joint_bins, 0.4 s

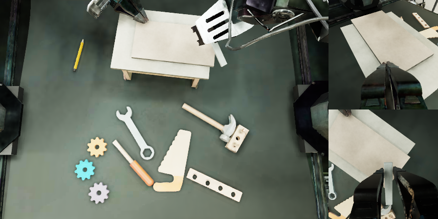R joints -18 -8 17 -15 60 48, 161 -110 224, 33 28 -90, 52 -85 -7, 14. L joints 52 28 5 108 -77 -60, 226 34 154, -55 -74 -38, -80 59 0, 0. Camera -113 -10 711, 20 -1 -98, -1 -100 1

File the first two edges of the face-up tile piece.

123 123 133 156 108 56 0 128 128 128 128 128 128 0
